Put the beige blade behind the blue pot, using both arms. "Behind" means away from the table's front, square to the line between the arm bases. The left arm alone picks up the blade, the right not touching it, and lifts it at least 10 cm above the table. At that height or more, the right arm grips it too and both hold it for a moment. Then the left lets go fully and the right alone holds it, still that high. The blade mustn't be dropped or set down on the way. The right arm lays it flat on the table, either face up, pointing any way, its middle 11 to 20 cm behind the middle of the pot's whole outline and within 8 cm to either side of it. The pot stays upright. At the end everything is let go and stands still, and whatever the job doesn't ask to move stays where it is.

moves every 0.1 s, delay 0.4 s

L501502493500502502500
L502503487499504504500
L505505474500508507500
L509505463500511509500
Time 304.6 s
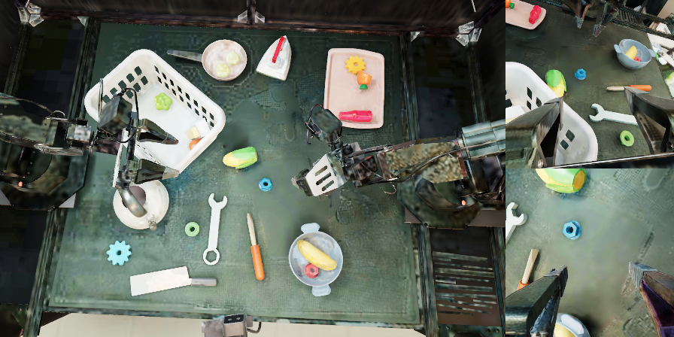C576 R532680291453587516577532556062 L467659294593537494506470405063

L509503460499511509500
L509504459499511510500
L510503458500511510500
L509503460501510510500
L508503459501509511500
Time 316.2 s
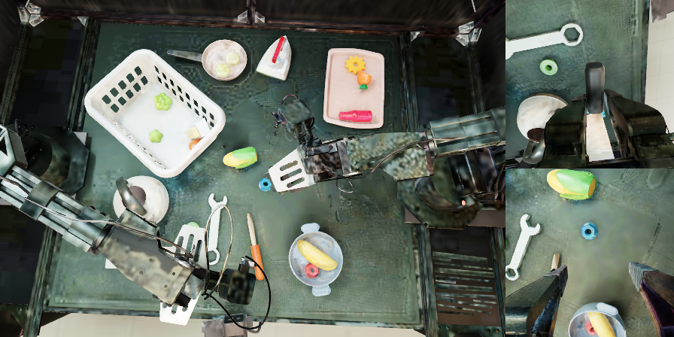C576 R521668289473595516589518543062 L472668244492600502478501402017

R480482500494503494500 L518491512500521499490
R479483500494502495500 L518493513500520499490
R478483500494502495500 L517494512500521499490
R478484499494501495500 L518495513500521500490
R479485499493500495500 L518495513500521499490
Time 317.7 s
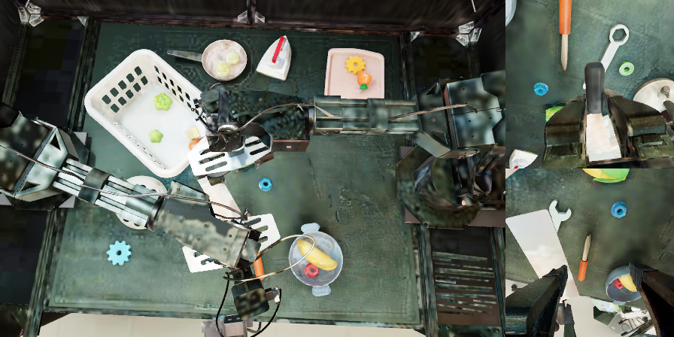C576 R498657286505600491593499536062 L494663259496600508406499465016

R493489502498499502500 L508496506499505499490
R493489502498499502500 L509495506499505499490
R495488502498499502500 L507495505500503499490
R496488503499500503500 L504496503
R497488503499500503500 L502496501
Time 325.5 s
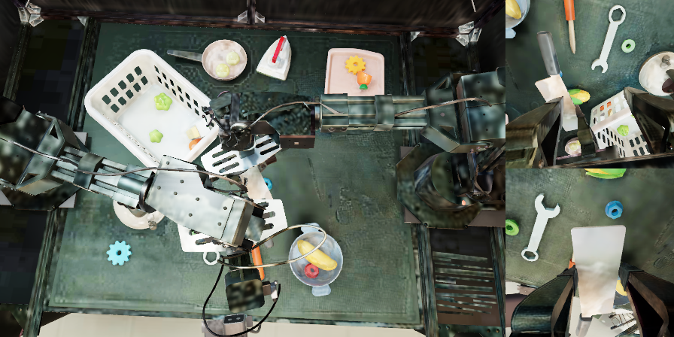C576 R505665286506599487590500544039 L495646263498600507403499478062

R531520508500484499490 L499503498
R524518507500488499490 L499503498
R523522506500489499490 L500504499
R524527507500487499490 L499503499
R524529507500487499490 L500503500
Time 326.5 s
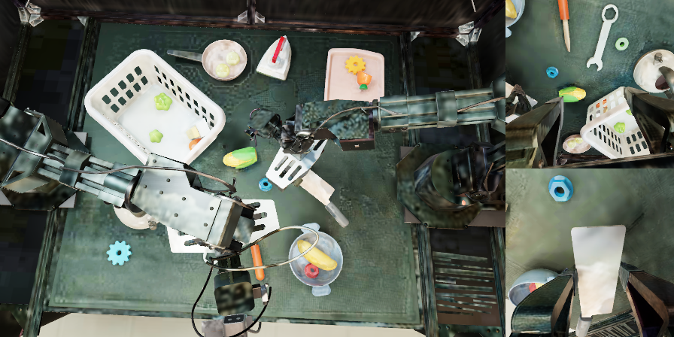C576 R530678291509599490564502577039 L493644263497600507402499478062

R504529502500499497490
R504529501500500497490
R504526502500500497490
R504523501500500497490
R504521501499500497490
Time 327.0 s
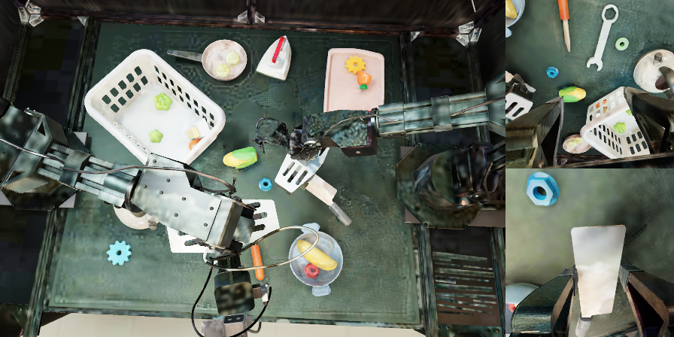C576 R533689291508599491561502579039 L493644263497600507402499478062

R504519502499500497490
R504517501499501497490
R505517501500501496490
R505517501500500497490
R505515501500500497490
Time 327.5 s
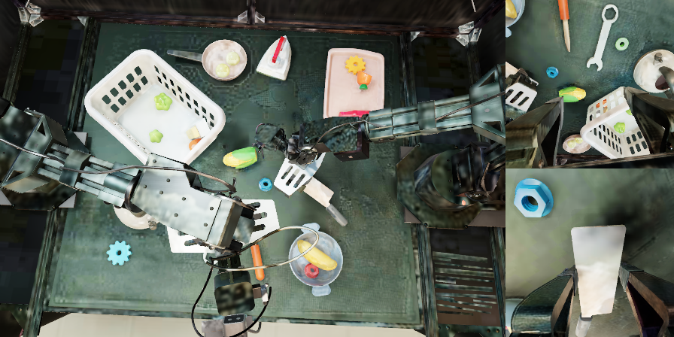C576 R533696292508599491561502579039 L493644263497600507402499478062

R505512502500501497490
R504510501499500497490
R504509501499500497490
R504509501499500497490
R505509501500501496490
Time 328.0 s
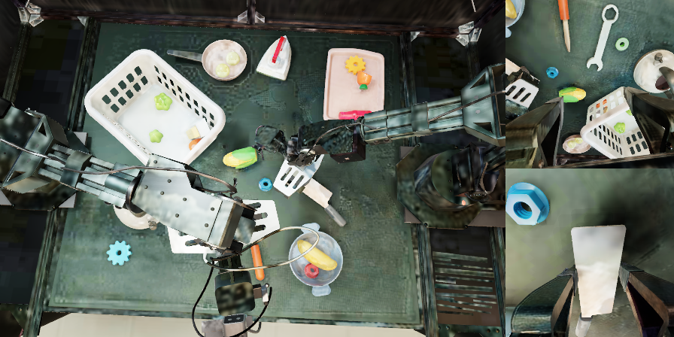C576 R533699292508599491561502579039 L493644263497600507402499478062

R504506501
R502503501
R501502501
hold
hold
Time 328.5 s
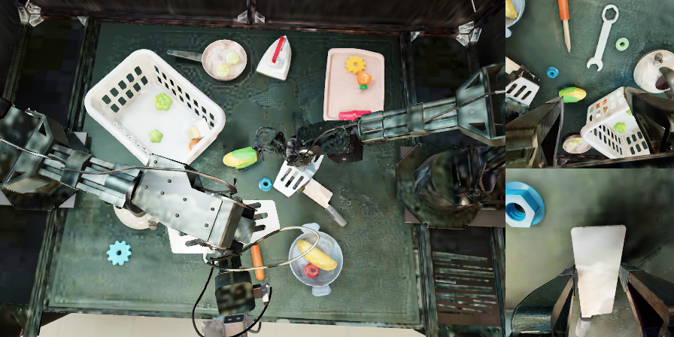C576 R534701292510599491561501579039 L493644263497600507402499478062

hold
hold
R499499500500500501524
R499499500500500501524
R499499500500500501522
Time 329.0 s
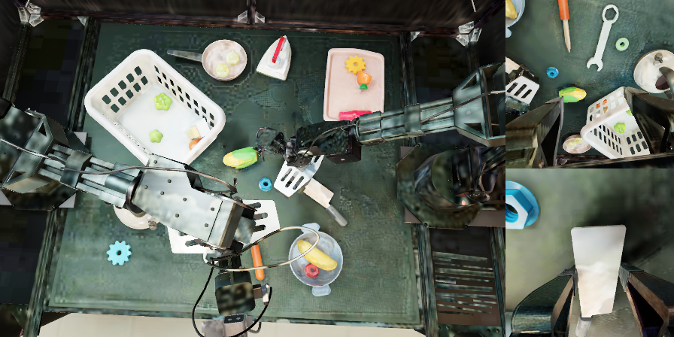C576 R534702292511599491561500579039 L493644263497600507402499478062

R499499500500500500505
hold
hold
hold
R499488500
R500477500
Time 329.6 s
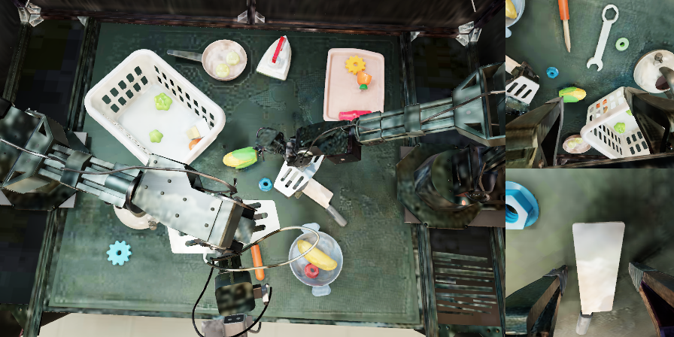C576 R534702292511599491561500579062 L493644263497600507402499478062

R498456501
R497442500
R497445500
R497454500
R498473500
R498486500
R498494500
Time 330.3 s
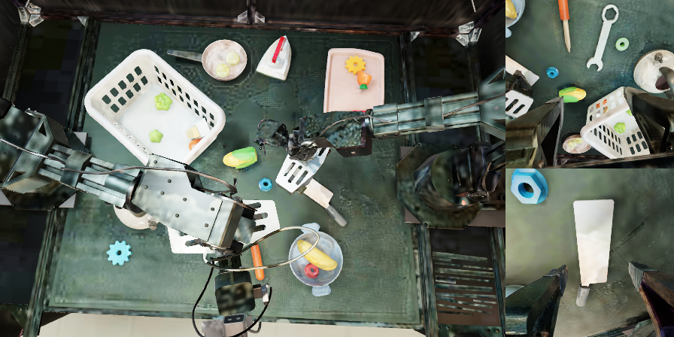C576 R535688292512599491561500579062 L493644263497600507402499478062

R497495500
R497495500
R497495500
R497497499
R498498499
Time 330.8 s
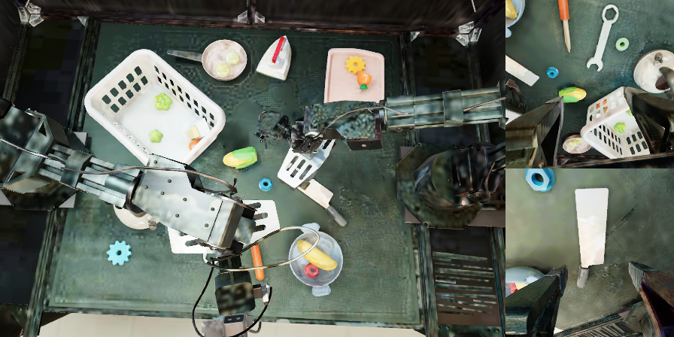C576 R535680292513599491561500579062 L493644263497600507402499478062

hold
hold
hold
hold
hold
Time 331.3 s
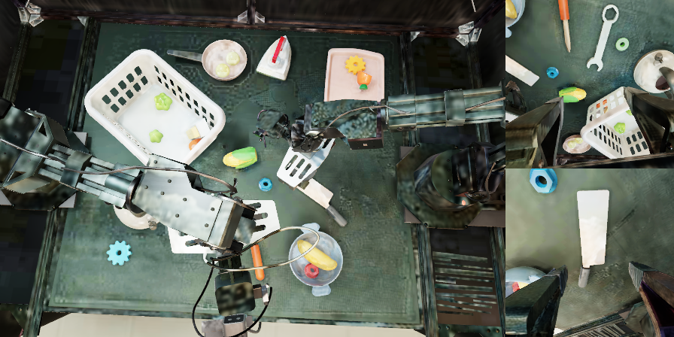C576 R534679292511599491561500579062 L493644263497600507402499478062

hold
hold
hold
hold
hold
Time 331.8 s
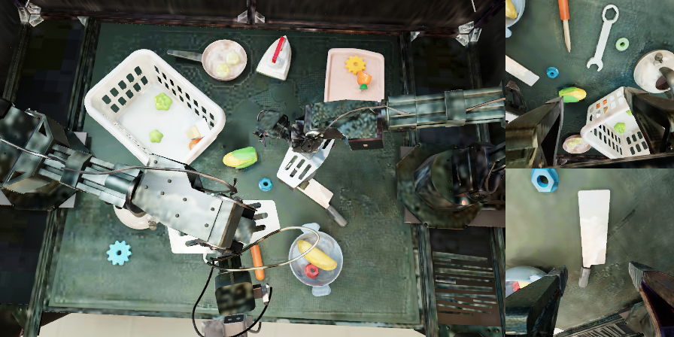C576 R534679292511599491561500579062 L493644263497600507402499478062

hold
hold
hold
hold
hold
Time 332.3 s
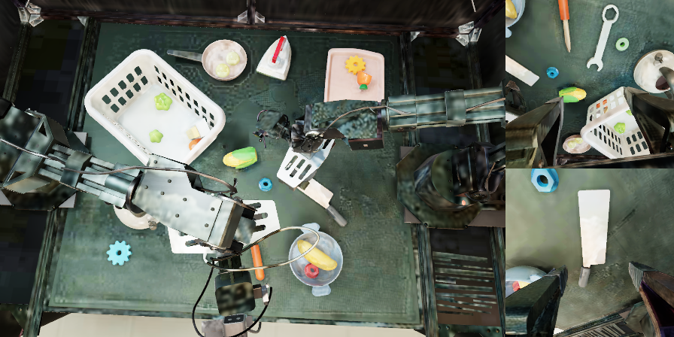C576 R534679292511599491561500579062 L493644263497600507402499478062

hold
hold
hold
hold
hold
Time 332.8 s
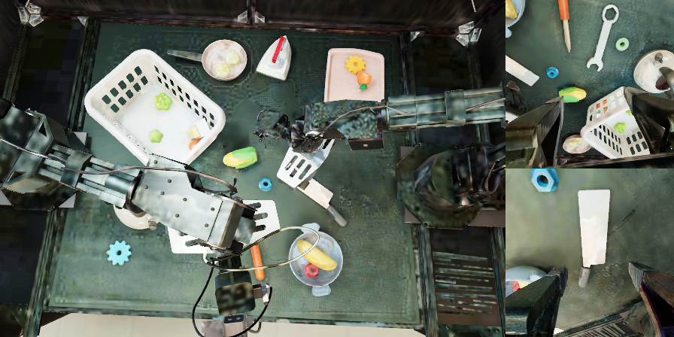C576 R534679292511599491561500579062 L493644263497600507402499478062

done
